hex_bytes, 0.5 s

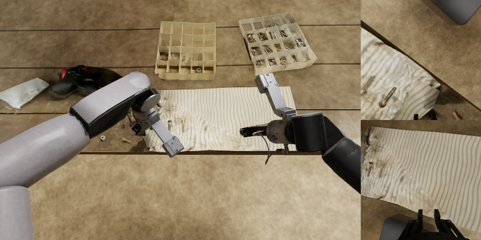R 181 747 347, -28 87 40, 95 20 23, 20. L -125 823 386, -7 99 10, -78 1 -63, 22. Camera 858, -2 89 46, 100 2 0

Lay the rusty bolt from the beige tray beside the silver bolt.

800800800800800800B8D77793B8167A47C55CDAF1
